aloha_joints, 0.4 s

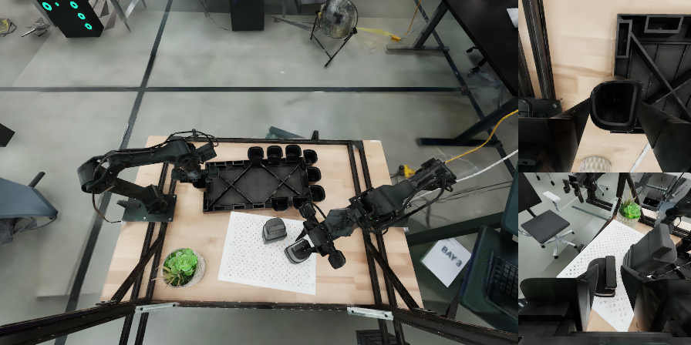R joints 27 81 80 -43 0 -2, -175 -107 280, -33 64 -70, 88 47 2, 32. L joints 33 77 47 -60 0 -62, 107 286 85, 0 -1 -100, 9 -100 1, 61. Camera -257 21 941, 43 1 -90, 2 -100 0
[0.581, 1.352, 0.823, -1.052, -0.005, -1.085, 0.77, 0.465, 1.413, 1.393, -0.750, -0.003, -0.034, 0.41]

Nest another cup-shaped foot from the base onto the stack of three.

[0.581, 1.352, 0.823, -1.052, -0.005, -1.085, 0.58, 0.464, 1.407, 1.406, -0.770, -0.007, -0.032, 0.45]
